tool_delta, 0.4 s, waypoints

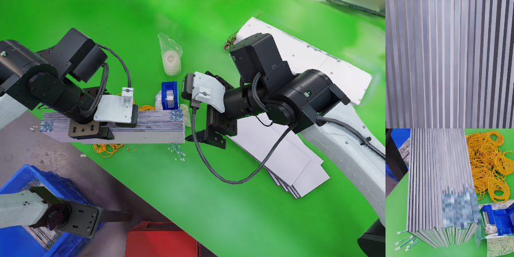R 1 495 205, -77 64 3, 5 2 100, 98. L -186 534 197, 23 97 -1, 1 -1 -100, 47. Camera 734, 0 94 34, 100 0 0

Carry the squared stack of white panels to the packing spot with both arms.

R506499494498502499501 L500500500500500500455
